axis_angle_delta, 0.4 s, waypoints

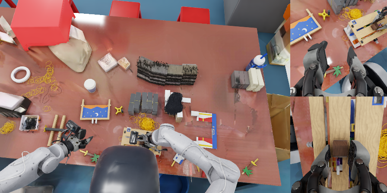R 392 -20 104, 3 51 -86, 100 -6 0, 34. L 366 256 250, 65 -52 -55, -52 -84 18, 35. Camera 58 -50 1396, 44 2 -90, 8 -100 1

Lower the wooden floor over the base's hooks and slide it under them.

right position: 0.3 -0.2 0.0; rotation: -0.94 -0.19 -0.27 0.3; gripper: 4.3
left rotation: 0.48 -0.86 -0.17 0.2; gripper: 3.6
